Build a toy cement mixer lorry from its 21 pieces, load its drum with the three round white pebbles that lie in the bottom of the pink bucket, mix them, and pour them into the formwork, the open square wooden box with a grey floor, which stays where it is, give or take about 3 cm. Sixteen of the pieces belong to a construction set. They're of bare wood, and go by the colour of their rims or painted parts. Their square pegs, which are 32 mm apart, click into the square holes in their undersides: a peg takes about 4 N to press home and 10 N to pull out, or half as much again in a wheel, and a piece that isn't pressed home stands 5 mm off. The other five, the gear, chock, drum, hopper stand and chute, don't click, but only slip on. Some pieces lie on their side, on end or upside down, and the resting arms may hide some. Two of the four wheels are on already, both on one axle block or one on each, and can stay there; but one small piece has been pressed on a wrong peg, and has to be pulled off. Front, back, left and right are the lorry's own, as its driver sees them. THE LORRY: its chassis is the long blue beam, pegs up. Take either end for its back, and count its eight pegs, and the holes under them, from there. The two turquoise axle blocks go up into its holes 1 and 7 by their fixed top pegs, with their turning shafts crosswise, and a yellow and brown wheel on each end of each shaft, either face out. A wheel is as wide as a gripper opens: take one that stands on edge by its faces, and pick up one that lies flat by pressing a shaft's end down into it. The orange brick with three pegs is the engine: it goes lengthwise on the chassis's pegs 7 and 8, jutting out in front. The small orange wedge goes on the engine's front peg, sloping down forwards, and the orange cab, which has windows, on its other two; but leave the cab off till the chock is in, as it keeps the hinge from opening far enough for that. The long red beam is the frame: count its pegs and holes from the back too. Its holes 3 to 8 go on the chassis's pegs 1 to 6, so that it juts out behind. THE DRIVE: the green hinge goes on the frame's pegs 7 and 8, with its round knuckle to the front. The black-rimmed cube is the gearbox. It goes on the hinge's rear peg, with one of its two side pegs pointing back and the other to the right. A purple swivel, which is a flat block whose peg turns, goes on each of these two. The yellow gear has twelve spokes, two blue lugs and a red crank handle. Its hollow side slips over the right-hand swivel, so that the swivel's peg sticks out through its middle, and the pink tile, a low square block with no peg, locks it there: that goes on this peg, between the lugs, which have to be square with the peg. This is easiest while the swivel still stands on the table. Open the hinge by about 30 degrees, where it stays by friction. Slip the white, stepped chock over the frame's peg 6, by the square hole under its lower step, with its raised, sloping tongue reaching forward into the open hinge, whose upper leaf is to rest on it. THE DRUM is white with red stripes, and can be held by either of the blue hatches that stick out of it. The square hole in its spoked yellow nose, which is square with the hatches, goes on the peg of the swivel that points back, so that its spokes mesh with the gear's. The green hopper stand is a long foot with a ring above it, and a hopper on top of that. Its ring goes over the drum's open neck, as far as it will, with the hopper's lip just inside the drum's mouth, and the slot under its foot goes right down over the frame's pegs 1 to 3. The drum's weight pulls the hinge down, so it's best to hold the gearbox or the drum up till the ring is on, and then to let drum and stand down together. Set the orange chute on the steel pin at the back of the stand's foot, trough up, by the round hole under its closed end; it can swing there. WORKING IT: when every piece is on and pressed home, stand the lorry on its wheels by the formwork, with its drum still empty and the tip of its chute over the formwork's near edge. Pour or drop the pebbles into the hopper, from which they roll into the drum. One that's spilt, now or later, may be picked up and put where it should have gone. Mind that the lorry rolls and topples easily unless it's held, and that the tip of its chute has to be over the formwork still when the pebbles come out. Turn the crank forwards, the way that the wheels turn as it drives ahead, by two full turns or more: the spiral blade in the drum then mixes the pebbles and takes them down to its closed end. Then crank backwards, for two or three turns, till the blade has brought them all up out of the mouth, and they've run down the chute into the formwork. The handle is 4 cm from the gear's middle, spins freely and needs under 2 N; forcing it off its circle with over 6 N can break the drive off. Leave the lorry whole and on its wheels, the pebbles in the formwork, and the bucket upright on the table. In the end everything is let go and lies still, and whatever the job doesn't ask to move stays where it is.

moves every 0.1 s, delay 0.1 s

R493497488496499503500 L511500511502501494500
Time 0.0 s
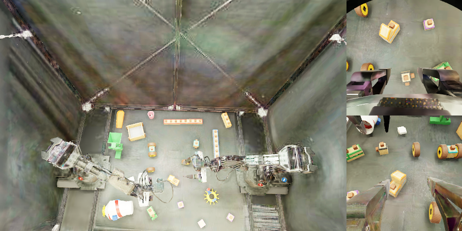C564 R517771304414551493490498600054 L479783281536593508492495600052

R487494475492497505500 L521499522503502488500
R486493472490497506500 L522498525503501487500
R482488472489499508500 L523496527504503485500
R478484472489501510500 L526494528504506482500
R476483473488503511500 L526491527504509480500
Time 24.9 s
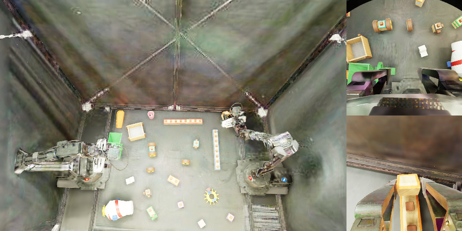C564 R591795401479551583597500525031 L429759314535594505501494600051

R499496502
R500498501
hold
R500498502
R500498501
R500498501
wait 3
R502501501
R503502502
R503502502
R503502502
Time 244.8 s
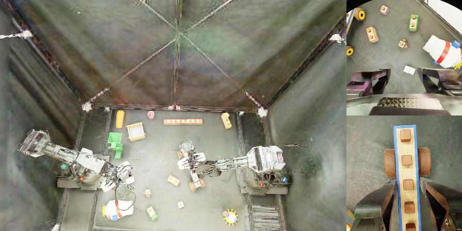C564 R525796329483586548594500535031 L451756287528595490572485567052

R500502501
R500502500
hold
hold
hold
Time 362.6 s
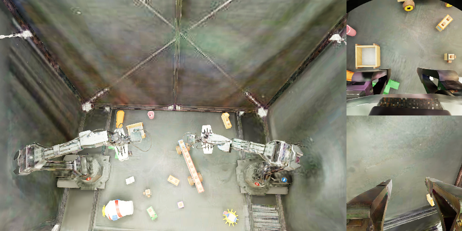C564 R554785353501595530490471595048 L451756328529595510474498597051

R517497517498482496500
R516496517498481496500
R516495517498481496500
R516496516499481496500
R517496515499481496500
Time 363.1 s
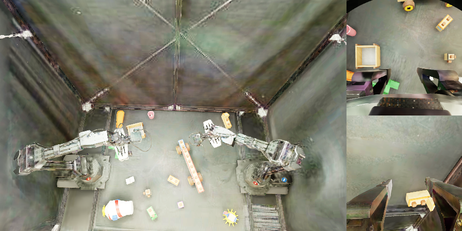C564 R561785360502596527457477587048 L451756328529595510474498597051

R516496515499481497500
R517496515498482497500
R517497514498481497500
R518496513499481497505
R518497513500481497505
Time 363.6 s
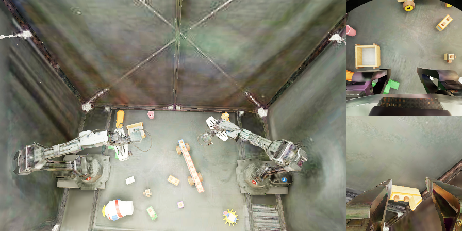C564 R569785367501597524429484569049 L451756328529595510474498597051

R518496513500481497500
R518496513499481497500
R519496512500481497500
R518497511500481498500
R519497510500481498500
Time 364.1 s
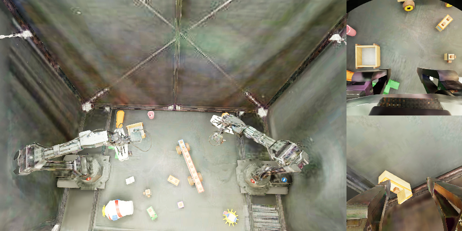C564 R578785372500597522410490542051 L451756328529595510474498597051

R519497510500481498500
R520497510500481497500
R520497510501481497500
R520497509501480497500
R520497508501480497500
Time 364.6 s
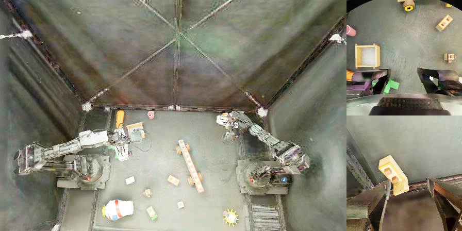C564 R586785377498598522401495513051 L451756328529595510474498597051

R520497508502481497500
R521498508502481498500
R518507507502483498500
R515513506501487498500
R509514505501491499500
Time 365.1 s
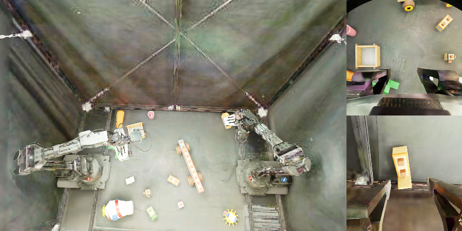C564 R595786381495597523402500480051 L451756328529595510474498597051

R505516503499495499500
R502515502499497499500
R502514502
R502512501
R502511501
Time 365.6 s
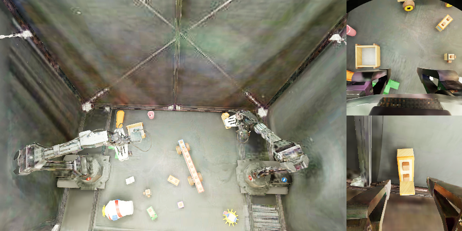C564 R596792382495597523403501476051 L451756328529595510474498597051

R502510501499499500500
R501510502
R502509502
R501507500
R501504499
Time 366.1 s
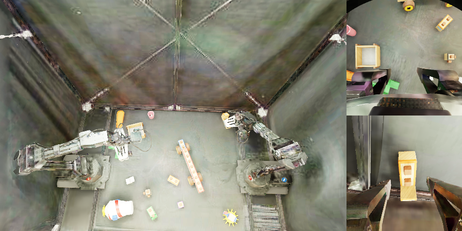C564 R596795383495597523403501474051 L451756328529595510474498597051

R501502499
R501502499
R501502499
R501502499
hold
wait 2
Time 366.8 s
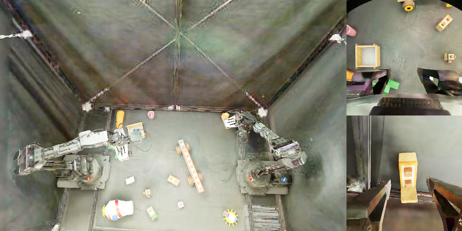C564 R596795382495597523403501475051 L451756328529595510474498597051

hold
R499505501500499500500
R498510502
R498513504
R497514504
R498514504
R497514504
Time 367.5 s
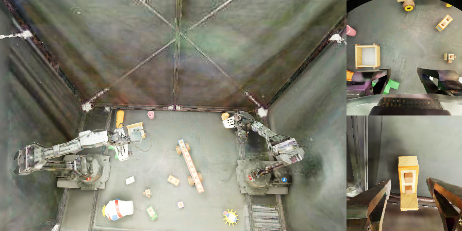C564 R596801384495597522403501474051 L451756328529595510474498597051

R498509503
R498507503
R498508502
R498508502
R498508502
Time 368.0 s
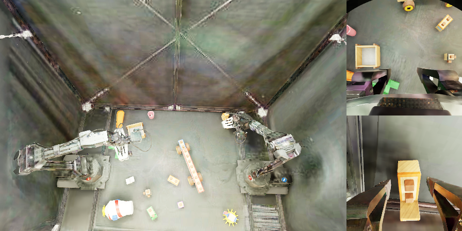C564 R596805385495597522404501474051 L451756328529595510474498597051

R498508502
R498508502
R497506502
R498503501
hold
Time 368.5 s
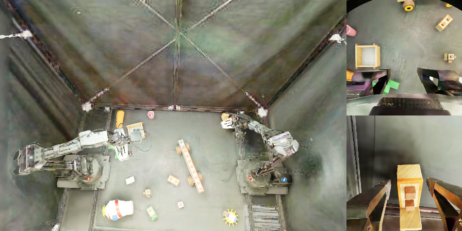C564 R595808386495597522404501474051 L451756328529595510474498597051

hold
R498499501
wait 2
R499500500501500500460
R499499500501500500460
R499499499501500500462
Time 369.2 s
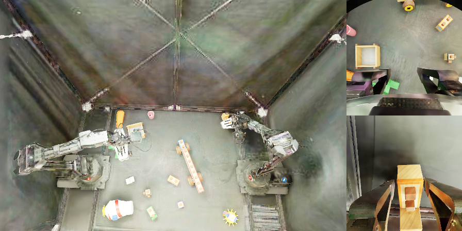C564 R595808386495597523403501474031 L451756328529595510474498597051

R499499499501500500470
R499499499500500500470
R500499500500500500470
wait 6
R497485501
R494471502
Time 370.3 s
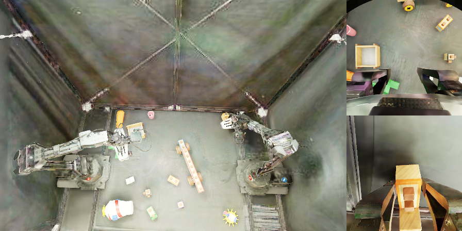C564 R595808385495597522404501474031 L451756328529595510474498597051

R481467505501499501490
R469470508501498501490
R470479507
R468484505
R465486505502498501490
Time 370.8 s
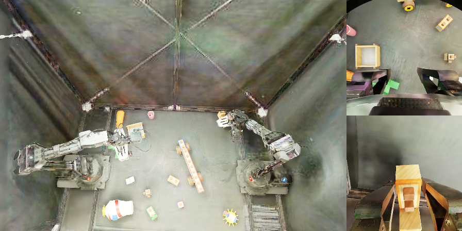C564 R586799384495598520404501472031 L451756328529595510474498597051

R459488504
R470492504
R472493502500498500490
R468492500
R460491497500498500490
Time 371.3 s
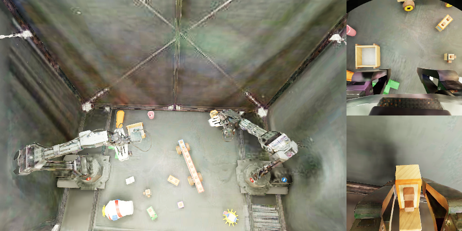C564 R573795383494598521405501470031 L451756328529595510474498597051

R470493499
R471493498
R468492497
R461490493501499500490
R470493495
